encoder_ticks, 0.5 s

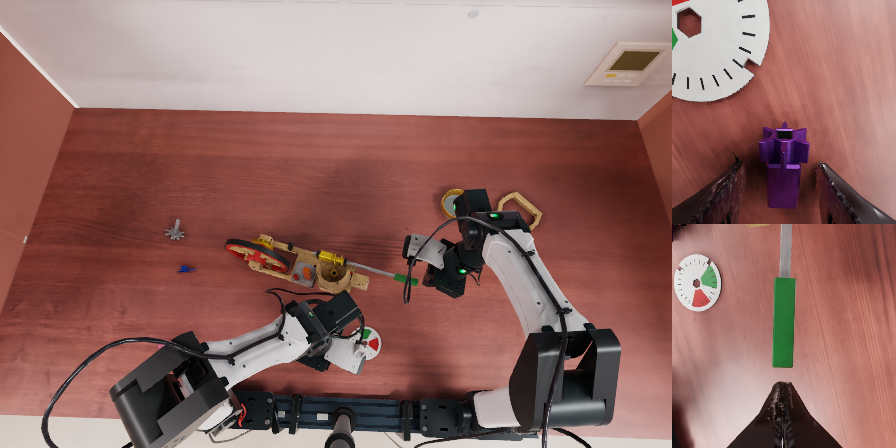R joints 5 95 66 -67 -21 -68, 259 -161 112, -13 35 -93, 94 -26 -23, 0. L joints -52 89 38 -35 6 58, 129 48 16, -5 -14 -99, -94 35 -1, 41. Camera 47 17 934, 38 2 -93, 4 -100 -1
2105,3130,2804,1286,1809,1279,0,1457,3063,2480,1653,2121,2708,41

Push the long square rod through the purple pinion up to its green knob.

2105,3130,2804,1286,1809,1279,0,1458,3051,2491,1645,2124,2709,0
